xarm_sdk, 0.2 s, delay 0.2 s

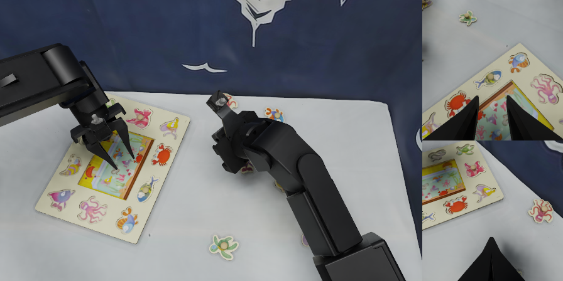R 458 -22 80, 45 54 -71, 76 -65 0, 0. L 408 157 82, -52 -46 -72, -58 81 -9, 34. Camera 96 -21 747, 47 1 -88, 3 -100 0
right.set_servo_cartesian([458.4, -21.7, 79.6, -179.7, -44.8, 49.5])
right.set_gripper_position(0)
left.set_servo_cartesian([407.9, 156.9, 82.4, -173.0, -43.6, -149.1])
left.set_gripper_position(286)

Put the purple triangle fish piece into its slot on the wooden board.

right.set_servo_cartesian([458.5, -21.8, 79.5, -179.8, -44.8, 49.5])
left.set_servo_cartesian([417.7, 155.0, 70.0, -179.8, -46.6, -140.5])
left.set_gripper_position(298)
